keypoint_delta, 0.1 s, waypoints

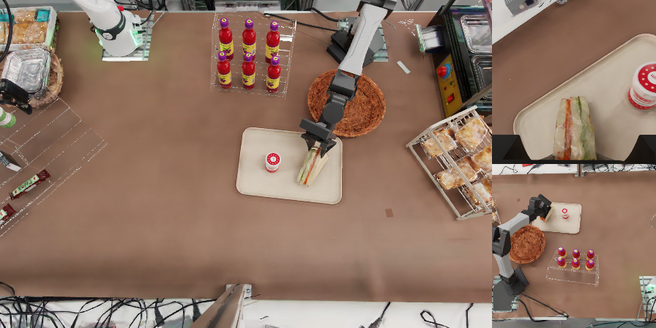R 230 951 368, -31 67 -68, -77 23 59, 36. Camera 1049, -1 94 33, 100 1 0

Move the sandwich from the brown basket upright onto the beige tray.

R501515501482514524538498480
